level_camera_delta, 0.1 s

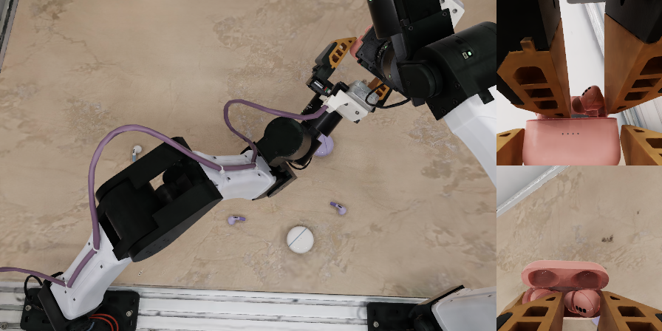R 207 539 354, 13 78 61, 82 26 -51, 22. L 187 563 361, 60 -40 69, 80 31 -51, 60. Camera 802, 1 95 31, 100 -1 0

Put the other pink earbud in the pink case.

R500501500500500500498 L500498500501500499494
